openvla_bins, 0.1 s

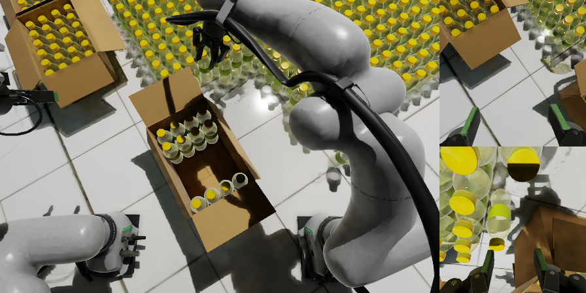R -52 -301 834, -28 59 76, 76 62 -20, 56. L -467 -127 607, 3 -21 98, 100 -1 -4, 91. Camera 929, -4 -28 -96

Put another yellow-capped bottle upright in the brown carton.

126 129 128 128 127 128 159 128 128 128 128 128 128 255
